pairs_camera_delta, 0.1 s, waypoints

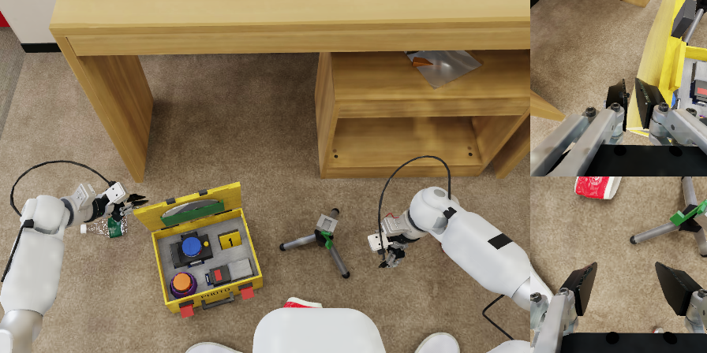R 313 225 1337, -24 50 83, -25 -86 45, 61. L -343 66 1346, 56 -7 83, 51 81 -28, 14. Camera 1581, -1 -47 -88

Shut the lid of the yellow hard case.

R: position x=+0 y=+0 z=+0 rotation rx=+0.4 ry=+0.0 rz=-0.6 grip=-1 | L: position x=+20 y=+43 z=-15 rotation rx=-6.1 ry=-3.9 rz=-6.1 grip=+1
